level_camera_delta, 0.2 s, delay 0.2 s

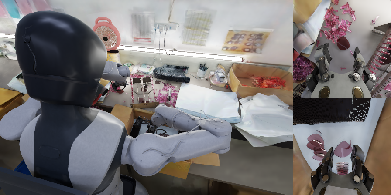R 21 859 494, -28 96 7, 25 0 97, 57. L -219 729 829, -23 88 41, 91 4 42, 73. Camera 935, 0 71 70, 100 0 0

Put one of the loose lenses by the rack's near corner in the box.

R501515499499499499460 L501500500500500500501
